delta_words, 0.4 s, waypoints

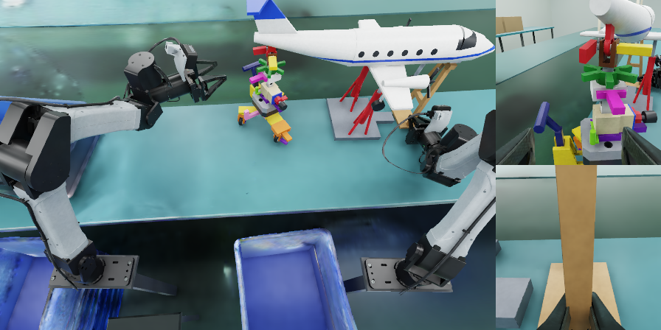R 548 674 559, -6 18 98, 100 1 6, 13. L -87 473 556, 89 0 46, 46 1 -89, 59. Camera 714, -1 87 49, 100 1 0

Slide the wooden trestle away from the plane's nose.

R right 13 near 71 close 12 L open 1
